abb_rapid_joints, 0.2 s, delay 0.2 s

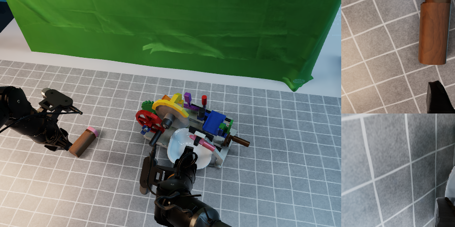R joints 53 115 -75 -51 46 9, 359 -6 43, 67 -8 -74, 74 -9 67, 6. L joints 8 95 -71 -6 60 32, 349 325 99, 17 -5 -98, -37 -93 -1, 22. Camera 93 -7 661, 57 9 -82, 16 -99 0
T_ROB_R: MoveAbsJ [52.5,115.3,-75.1,-50.9,46.5,9.4], vmax, fine, tool0;
T_ROB_R: g_MoveTo 6.2;
T_ROB_L: MoveAbsJ [8.0,95.2,-71.0,-5.7,60.5,31.7], vmax, fine, tool0;
T_ROB_L: g_MoveTo 21.7;

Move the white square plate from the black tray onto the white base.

T_ROB_R: MoveAbsJ [52.2,117.4,-73.9,-54.5,44.4,13.4], vmax, fine, tool0;
T_ROB_R: g_MoveTo 0.0;
T_ROB_L: g_MoveTo 21.9;
